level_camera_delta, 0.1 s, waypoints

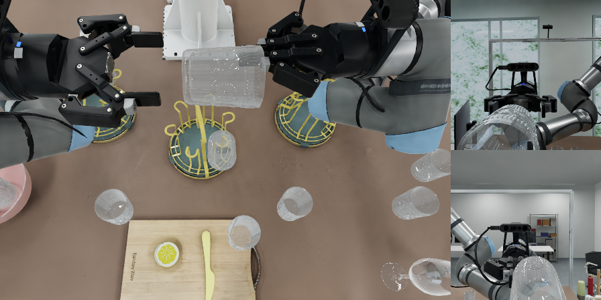R -58 285 235, 100 0 5, 5 0 -100, 88. L 50 299 273, -99 0 -12, -12 0 99, 9. Camera 815, 6 91 41, 100 -7 0

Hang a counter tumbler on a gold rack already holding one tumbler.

R517516500500498500500 L500499500500500501491
